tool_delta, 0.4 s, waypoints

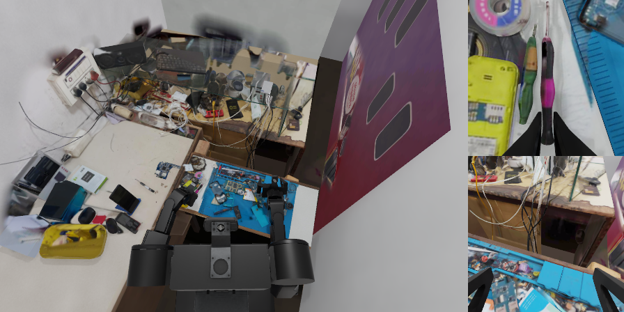R 208 1174 524, -2 40 92, 100 -1 2, 99. L -191 1304 485, 24 90 35, 83 0 -56, 12. Camera 1314, 2 87 49, 100 -2 0

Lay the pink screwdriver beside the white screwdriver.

R498499500500500500499 L512477458507500486488
